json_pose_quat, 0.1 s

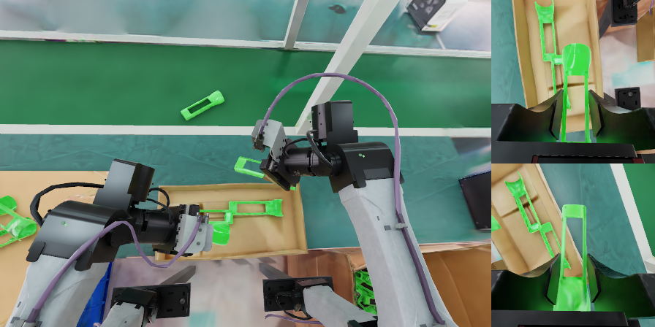R 312 -105 209, 26 63 -74, 92 -40 -1, 39. L 174 73 189, -6 -72 -69, -99 10 -2, 38. Camera 148 -3 701, 35 -8 -93, -3 -100 8
{"right": {"position": [0.312, -0.105, 0.209], "rotation": [0.204, -0.779, -0.510, -0.301], "gripper": 0.039}, "left": {"position": [0.174, 0.073, 0.189], "rotation": [0.285, 0.614, -0.684, 0.269], "gripper": 0.038}}

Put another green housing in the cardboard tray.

{"right": {"gripper": 0.000}, "left": {"position": [0.182, 0.073, 0.144], "rotation": [0.238, 0.662, -0.656, 0.273], "gripper": 0.000}}
